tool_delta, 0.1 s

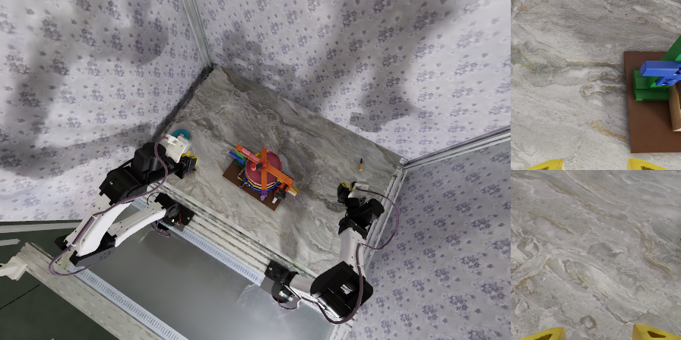R 405 846 130, 14 52 84, 99 -2 -15, 28. L -234 677 210, 46 70 55, 82 -8 -57, 26. Camera 942, 0 97 23, 100 0 0

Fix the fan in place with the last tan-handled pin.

R506531512499505498501 L475486494503480501499
